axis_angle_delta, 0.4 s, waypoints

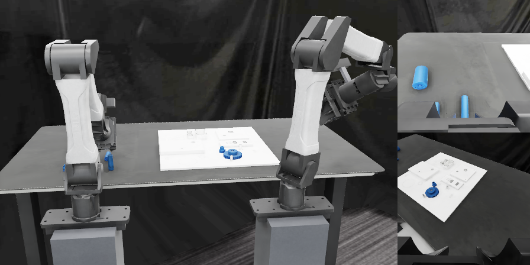R 239 -431 157, 67 46 -58, 57 -82 1, 48. L 363 249 44, 89 0 -45, 0 -100 0, 33. Camera -843 66 496, 94 -9 -32, -10 -100 0

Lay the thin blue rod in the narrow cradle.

right position: 0.0 0.0 0.0; rotation: 0.96 0.14 -0.25 0.1; gripper: 4.8
left position: 3.0 0.0 -1.3; rotation: 0.14 0.95 -0.29 2.2; gripper: 3.3
